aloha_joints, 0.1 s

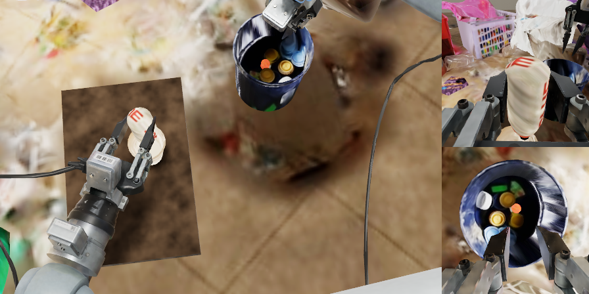R joints 8 61 -57 59 -6 17 -70, 579 -146 231, -2 19 -98, 70 70 12, 28. L joints 81 -41 -2 -110 -34 -14 -2, 437 116 314, 83 -54 -15, -53 -84 6, 35. Camera 108 66 1175, 29 -7 -96, -22 -97 0
[1.417, -0.709, -0.034, -1.916, -0.602, -0.239, -0.042, 0.35, 0.147, 1.067, -1.000, 1.022, -0.100, 0.296, -1.227, 0.27]

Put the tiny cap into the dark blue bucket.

[1.410, -0.721, -0.025, -1.891, -0.551, -0.253, -0.059, 0.00, 0.153, 1.062, -0.999, 1.030, -0.095, 0.291, -1.234, 0.28]
